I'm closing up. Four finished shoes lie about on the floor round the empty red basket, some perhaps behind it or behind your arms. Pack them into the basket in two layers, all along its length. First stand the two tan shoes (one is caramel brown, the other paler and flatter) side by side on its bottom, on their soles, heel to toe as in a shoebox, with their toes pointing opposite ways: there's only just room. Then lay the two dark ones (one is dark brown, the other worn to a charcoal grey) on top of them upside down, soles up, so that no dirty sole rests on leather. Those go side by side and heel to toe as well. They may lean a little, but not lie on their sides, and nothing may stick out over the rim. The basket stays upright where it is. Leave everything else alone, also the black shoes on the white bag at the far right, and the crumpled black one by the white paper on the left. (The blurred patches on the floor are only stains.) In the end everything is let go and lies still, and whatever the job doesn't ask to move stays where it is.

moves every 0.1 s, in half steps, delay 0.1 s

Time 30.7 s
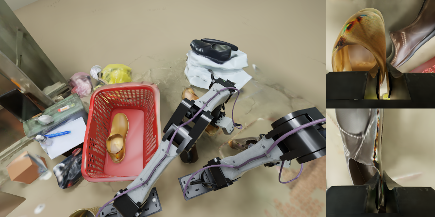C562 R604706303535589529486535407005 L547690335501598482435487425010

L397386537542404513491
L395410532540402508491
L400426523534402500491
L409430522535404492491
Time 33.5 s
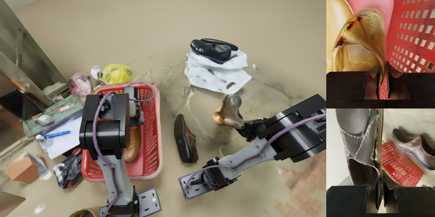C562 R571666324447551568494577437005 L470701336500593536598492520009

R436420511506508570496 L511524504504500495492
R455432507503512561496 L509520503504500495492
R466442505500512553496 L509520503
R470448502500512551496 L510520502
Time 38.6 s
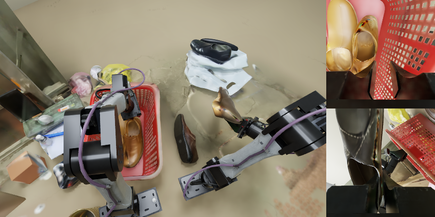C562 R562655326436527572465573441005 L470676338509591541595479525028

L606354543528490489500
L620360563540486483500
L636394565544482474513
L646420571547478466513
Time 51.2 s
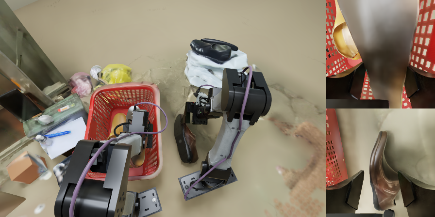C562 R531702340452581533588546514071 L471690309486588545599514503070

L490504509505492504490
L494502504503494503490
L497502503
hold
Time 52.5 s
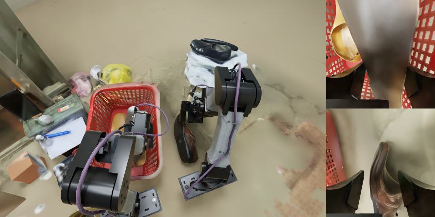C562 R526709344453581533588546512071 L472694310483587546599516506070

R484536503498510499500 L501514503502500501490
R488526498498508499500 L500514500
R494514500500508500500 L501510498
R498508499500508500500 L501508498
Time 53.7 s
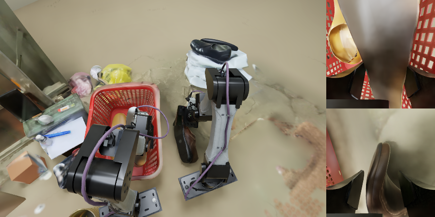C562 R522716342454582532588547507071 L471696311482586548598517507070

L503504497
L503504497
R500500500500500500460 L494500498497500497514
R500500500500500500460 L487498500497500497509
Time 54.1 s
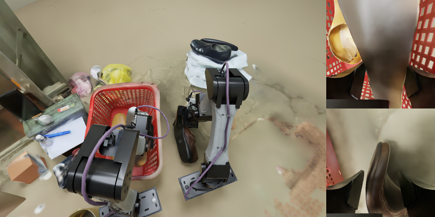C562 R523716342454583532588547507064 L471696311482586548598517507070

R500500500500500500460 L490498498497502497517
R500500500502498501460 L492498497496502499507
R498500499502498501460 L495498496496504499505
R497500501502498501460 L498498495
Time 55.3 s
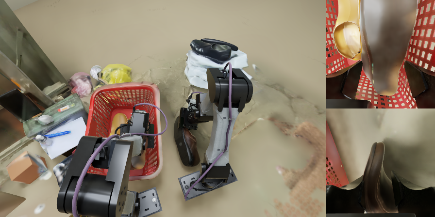C562 R523711337454584528589546505043 L471690310483587547599515506087

R504422536510502502490 L515402454486496503500
R504450523 L515392448485494505500
R502472511 L518394462490496503500
R503478510 L522406474493498502500
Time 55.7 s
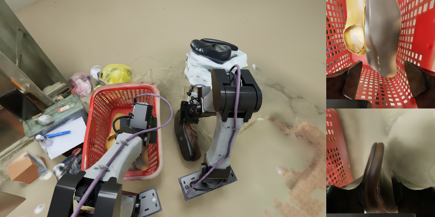C562 R523703341454583532589546508043 L475672311485585550599514506087

R503476514 L512446473490498503500
R504476518 L503478469488496504500
R504476518 L497496469487496506500
R502480518 L498496478492496505500
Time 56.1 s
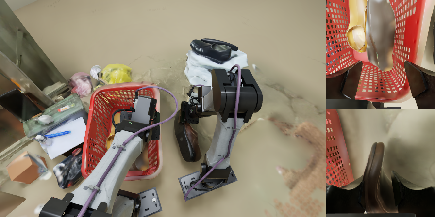C562 R523702341454583531589546507043 L477664310485586549599514505087

R498486510 L499492485494496504500
R497494501 L500492487497496503500
L499492491
L498494495
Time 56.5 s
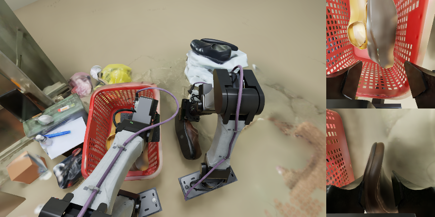C562 R524700343455583533589546507043 L477664308483587547599516506087

L499494497
L502494501
hold
hold
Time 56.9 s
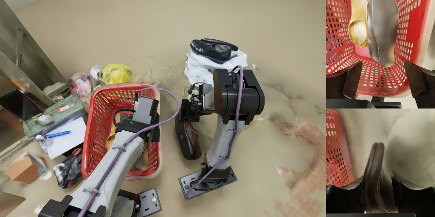C562 R524700342455583532589546507042 L477663307482587546598516507087

hold
hold
L485518552505496498500
L470536604510492497500
L454556641513486499500
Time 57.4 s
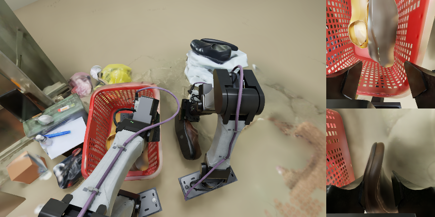C562 R523700342454583533588546508042 L476664310481587546598516508087

L450566654515488499500
L466562651520494497500
L480560648523498496500
L493558628520502497500
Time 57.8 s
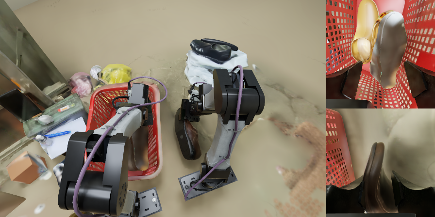C562 R523700342454583532588546508042 L468675329475586545597518519087

L501558607518504498500
L501540579513504499500
L498524563511504498500
L497512544509504499500
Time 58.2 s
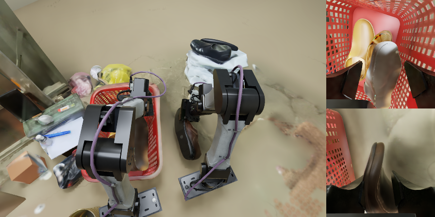C562 R523700342454583532588546507042 L468682343475583550597516521087

L496512528507504498500
L495518513
L495522507
L495522507
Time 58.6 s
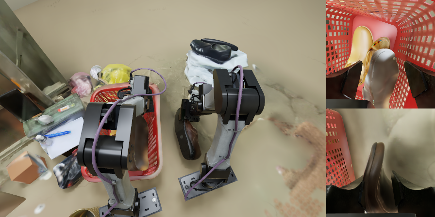C562 R523700342454583532588546507042 L468680346476581553597515521087

L493522506
L497520503
L499514502
L504508500
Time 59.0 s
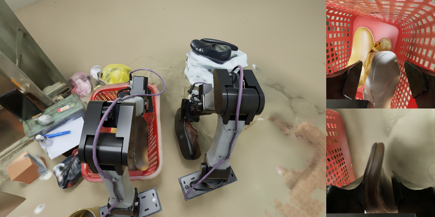C562 R523700342454583532588546507042 L467682347475581554597516521087

L503506497
L502506494
L501506492
L499508491
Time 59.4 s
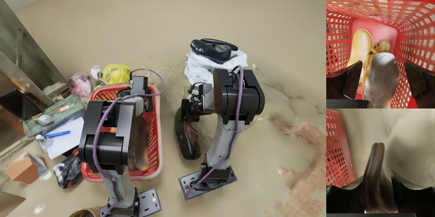C562 R523700342454583532588546507042 L468682348476580555597515520087

L499506491
L498506493
L500504496
L500502496
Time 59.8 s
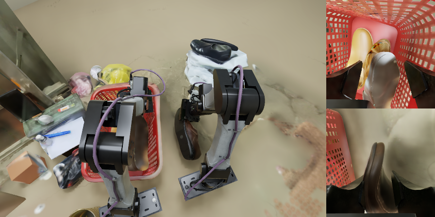C562 R523700342454583532588546507042 L468683347477581554597515520087

L500502496
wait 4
L503518491499500502500
L509538482499502504500
L501554479497500501500
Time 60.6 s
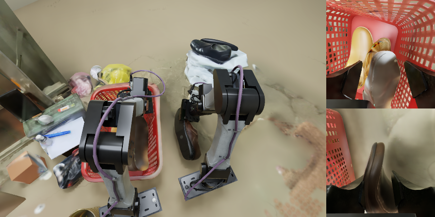C562 R523700342454583532588546507042 L467685346476581553597515519087

L493556489
L491542507
L495532519509500499500
L497518526511500500500
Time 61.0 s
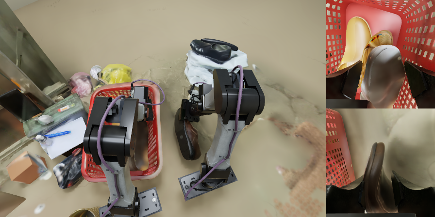C562 R523700342454583532588546507042 L467694342476583550597516519087

L498512529510500502500
L501506522508502501500
L504502518506502500500
L505500517
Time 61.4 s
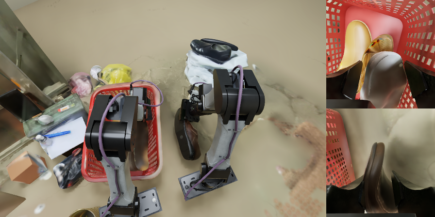C562 R523700342454583532588546507042 L466696344476582552597516520086

L505498515
L505498515
L505498515
L506498513
L504496512
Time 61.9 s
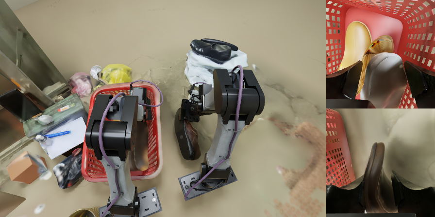C562 R523700342454583532588546507042 L466697344476582552597516520086

L503496510
L501496509
L503496510
L501494509
L502498505502500501460
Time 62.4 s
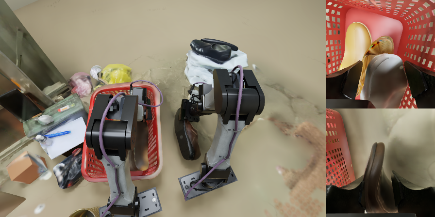C562 R523700342454583532588546507042 L465697344476582553597516519086

L502500501500500500460
L496496499499498502460
L493492502501498503460
L498494499500498500460
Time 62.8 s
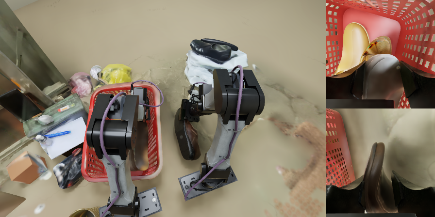C562 R523700342454583532588546507042 L467697345478582553597515518066

L501498498500500500460
L506488502503500492490
L509478503503502486490
L513470505505502476490
L519464507508502467490
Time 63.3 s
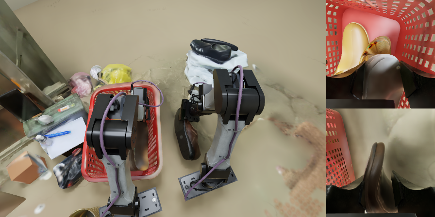C562 R523700342454583532588546507042 L467698345479582553597514518065

L521462506509504459490
L524460505509506452490
L524460509512506451490
L527458512514508450490
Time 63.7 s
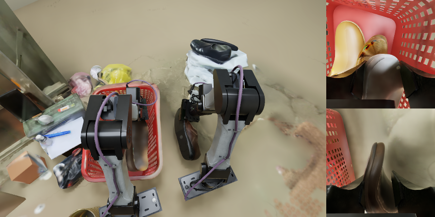C562 R523700342454583532588546507042 L466698345492585553599499517065

L528466510514508452490
L530476507510508455490
L529482502509506459490
L526490499507504464490
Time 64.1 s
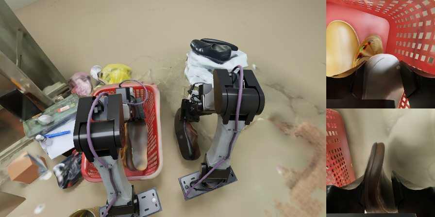C562 R523700342454583532588546507042 L466697345507584554597482515065

L526490499504504472490
L526492499504502478490
L526494499502502482490
L524494498504502484490
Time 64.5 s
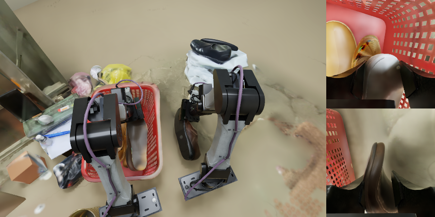C562 R523700342454583532588546507042 L466697345513582555596475515065

L522494498504502484490
L522494498502502484490
L520496497501500485490
L518498496500500489490
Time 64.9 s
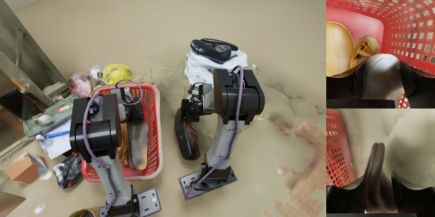C562 R523700342454583532588546507042 L467696345516581556595472514065

L515498495500500494490
L513500494
L513500494
L511500493
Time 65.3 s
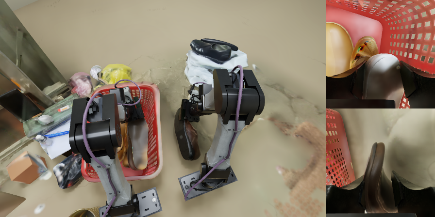C562 R523700342454583532588546507042 L467696346517580557594470514065

L511500493
L511500493
L511488504
L513474516501502498490
L516480510499500497490
L518484502497500497490
L518484502
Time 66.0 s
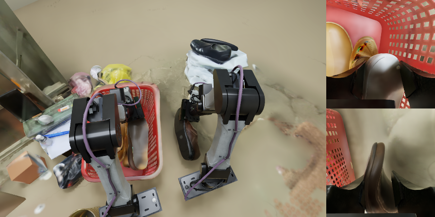C562 R523700342454583532588546507042 L468696346517580557594469515065

L516484502
L514484503
L514484503
L514484503
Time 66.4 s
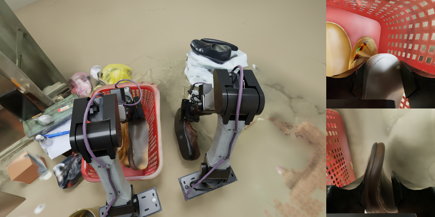C562 R523700342454583532588546507042 L468696346518580557594469515065

L512484502
L508486503
L506486502
L497486503
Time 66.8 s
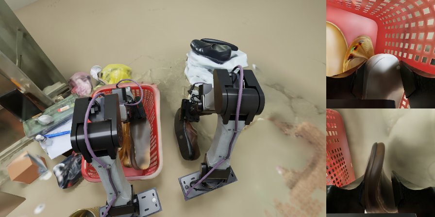C562 R523700342454583532588546507042 L470696346519580557593467515065

L493488502
L493488502
L493490502
L495494502
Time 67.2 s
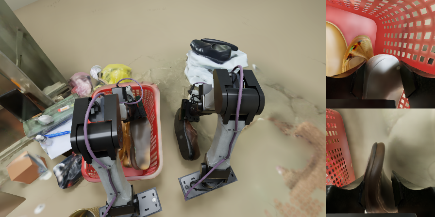C562 R523700342454583532588546507042 L471695346520581556593467515065

L495498502
L494500504
L494500504
L495500502
L495500502
L494500504
L494500504
L495500502
L495500502
L495500502
L495500502
L495500502
L494506504
L496512505
L494516504
L492520504
L492518504501500503524
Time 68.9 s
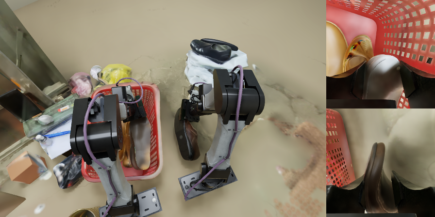C562 R523700342454583532588546507042 L471694346519581556593467515064

L493518502501500503524
L493518502501500503521
L494520500
L492522497
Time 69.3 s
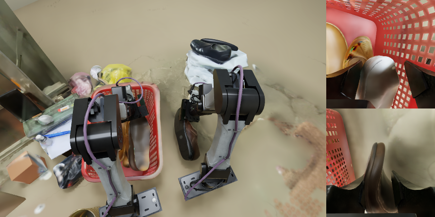C562 R523700342454583532588546507042 L470694346519580557593467515087

L493522495
L494522493
L488514485493502502500
L483502477491504501500
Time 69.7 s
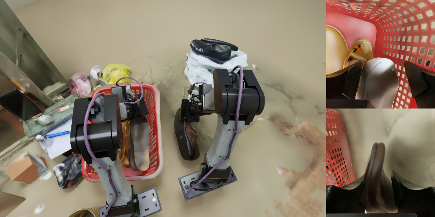C562 R523700342454583532588546507042 L470694347519579558593467514087

R502504490496498500490 L478476479492506497500
R501506479490498498490 L472458479491504495500
R501486481491496497490 L474428488498510495500
R499464485489492494490 L483400500504518495500
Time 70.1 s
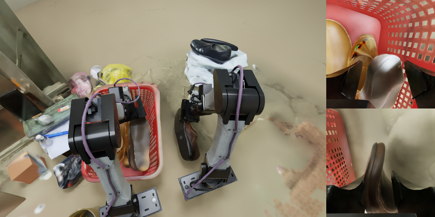C562 R523700341454583531588546506042 L467694345519582555593467516087

R490442503493482489490 L505374504519540501500
R484432520495474485490 L523360500529558502500
R483434530494468481490 L557380485541578509500
R490442526491468478490 L580400478551590512500
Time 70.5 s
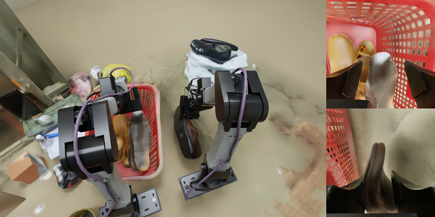C562 R521691343454585526589545511042 L466677348527575560595468497087

R499454515484468473490 L591424472555594518500
R502464507479466471490 L597440468560594522500
R501462513481464470490 L593440473568590523500
R501462515481464470490 L584436480576586524500
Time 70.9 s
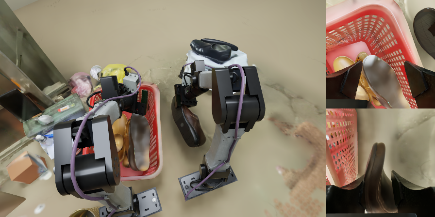C562 R518681350457589518589538525042 L477667345546564562587482453087

R503460514482462468490 L578434484582582526500
R505456515485462467490 L580436485586580527500
R509454521488464468490 L581438483590576527500
R516454525490468469490 L580438480594572528500
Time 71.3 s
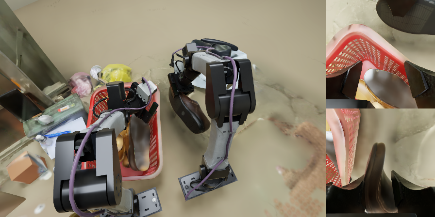C562 R515671358464593511587529539042 L488662343562550560563513424087

R521448529497474473490 L577438477597568527500
R521444531502480477490 L577434477601566527500
R520466514501484481490 L575446475600564524500
R517492500495488483490 L574460472598562523500
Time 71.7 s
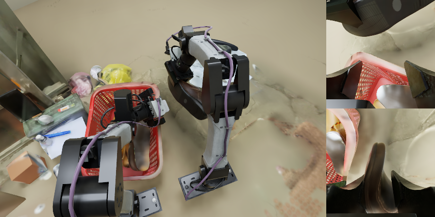C562 R515659366468594513584522549042 L499658339575536555534551421087

R517516489491492484490 L573464469598560523500
R514520490490494486490 L572468467598556523500
R514518497494494487490 L565476468594548524500
R513518500494494487490 L558484470590540522500
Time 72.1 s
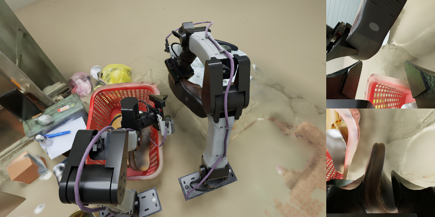C562 R516657365469595511584521551042 L509656336586523546508583444087

R510514502496494488490 L559482485570534517500
R508506503499496491490 L560474499555530512500
R504500500 L545468504538522506500
R504498500 L526472505527514501500
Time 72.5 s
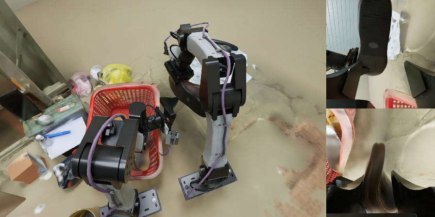C562 R517660365474596508583518553042 L517655335590518538493595471087

R502496501 L511484498515508501500
L507492494508508501500
L507494492506508500500
L507494494504508500500
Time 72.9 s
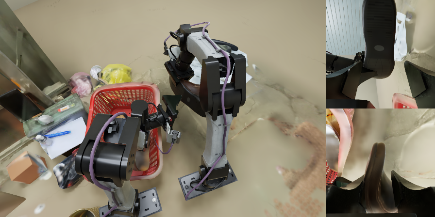C562 R517660365475596508583517553042 L519653336591516537492597478087

L506496496503506499500
L503498497
hold
hold
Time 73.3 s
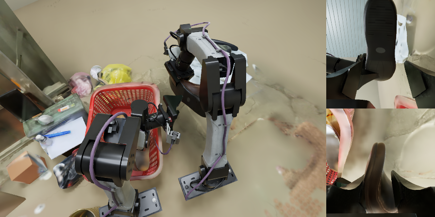C562 R517660365475596508583517553042 L520652335592515535491598480087

hold
hold
hold
L512496509496502494500
L524494515493504491500
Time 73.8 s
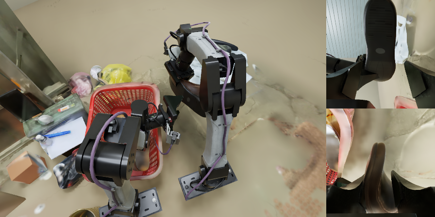C562 R517660365475596508583517553042 L520653335593515535492598480087

L531494520495506490500
L532496516499508491500
L520498509498506495500
L511496504
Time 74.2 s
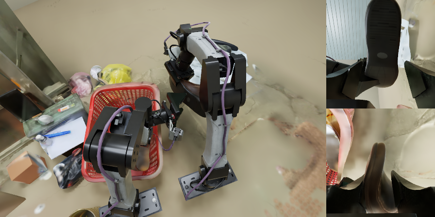C562 R517660365475596508583517553042 L524653338594512532494598480087

L505494498
L503498497
L503498497
L503498497
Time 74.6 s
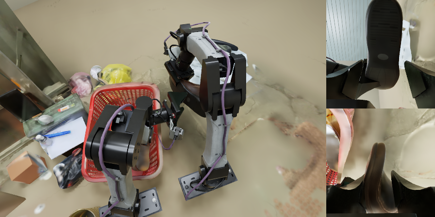C562 R517660365475596508583517553042 L524652339595511531494598481087

L503498497
hold
hold
hold
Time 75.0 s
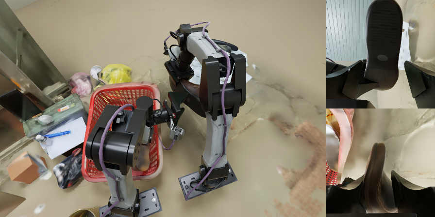C562 R517660365475596508583517553042 L525652339595511530495598479087

hold
L504502512499494502500
L508508524497488503500
L520510533499490502500
L524514539497490501500
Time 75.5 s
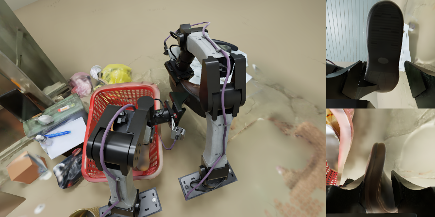C562 R517660365475596508583517553042 L527652339595511529495598480087

L527520536495494502500
L533520531497496501500
L528518527497498501500
L525516524
